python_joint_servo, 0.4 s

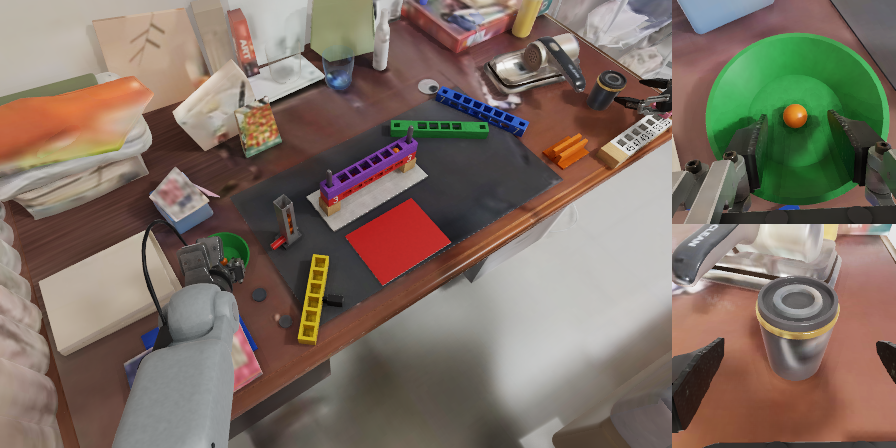R joints -148 -21 80 39 105 5 -44, 659 -680 77, 89 16 -42, 18 -98 1, 99. L joints 127 36 -70 -84 -114 20 -5, 681 349 24, 63 -14 -77, -22 -98 0, 41. Camera 231 308 814, 47 -22 -86, -44 -90 -1
right.servo_j([-2.589, -0.359, 1.388, 0.682, 1.828, 0.095, -0.760])
right.gripper.move(0.099)
left.servo_j([2.214, 0.633, -1.223, -1.463, -1.990, 0.353, -0.091])
left.gripper.move(0.041)

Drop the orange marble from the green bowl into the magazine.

right.gripper.move(0.100)
left.servo_j([2.234, 0.647, -1.223, -1.436, -1.985, 0.343, -0.070])
left.gripper.move(0.034)
